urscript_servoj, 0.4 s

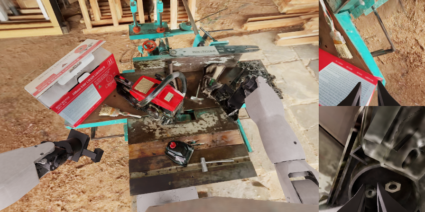R joints -5 -23 0 84 58 -44 84, 529 -388 22, 8 8 -99, 68 -73 0, 15. L joints 39 85 -82 -127 -29 24 35, 390 328 154, 46 -9 -88, -76 48 -44, 21. Torso joints -38. Base. Head -8 61. Camera 168 54 788, 47 -6 -88, -13 -99 0
servoj([-0.0960, -0.4074, -0.0039, 1.4642, 1.0194, -0.7701, 1.4675]) # right
rq_move(212) # right
servoj([0.6796, 1.4867, -1.4235, -2.2164, -0.5116, 0.4178, 0.6050]) # left
rq_move(196) # left
set_torso([-0.038])
set_base([0.000, 0.000, 0.0000])
set_head([-0.1413, 1.0700])

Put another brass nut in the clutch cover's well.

servoj([-0.0960, -0.4074, -0.0039, 1.4626, 1.0192, -0.7701, 1.4675]) # right
rq_move(170) # right
rq_move(192) # left
set_base([0.000, 0.000, 0.0006])
set_head([-0.1413, 1.0723])
